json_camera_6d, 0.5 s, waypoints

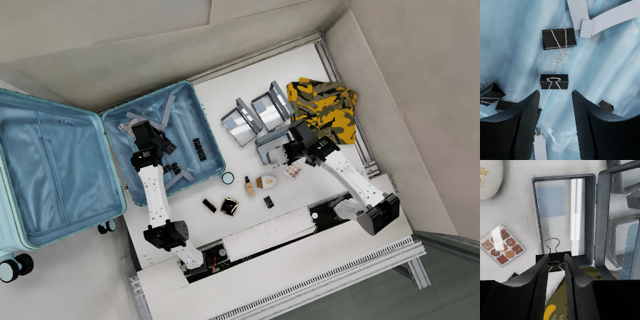R 187 -35 950, -47 12 87, -36 -93 -7, 20. L -331 -67 956, -32 -32 89, 69 -73 -1, 40. Camera 1061, 0 -8 -100
{"right": {"position": [0.187, -0.035, 0.950], "rotation": [-0.804, 0.346, -0.483, -0.359, -0.931, -0.071], "gripper": 0.020}, "left": {"position": [-0.331, -0.067, 0.956], "rotation": [-0.652, -0.611, -0.450, 0.688, -0.726, -0.011], "gripper": 0.040}}

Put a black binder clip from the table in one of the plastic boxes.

{"right": {"position": [0.185, -0.050, 0.958], "rotation": [-0.779, 0.390, -0.490, -0.422, -0.905, -0.049], "gripper": 0.006}, "left": {"position": [-0.331, -0.067, 0.956], "rotation": [-0.652, -0.611, -0.450, 0.688, -0.726, -0.011], "gripper": 0.040}}
